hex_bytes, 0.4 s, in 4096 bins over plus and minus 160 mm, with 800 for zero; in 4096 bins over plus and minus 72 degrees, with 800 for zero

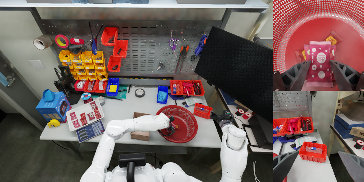R 589 860 558, 23 47 85, 97 0 -26, 77. L 267 1075 555, 37 87 32, 65 0 -76, 37. Camera 1120, -1 74 67, 100 2 0

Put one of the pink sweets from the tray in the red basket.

8008008008008008000007F980180C7FC7FC7FCFFF
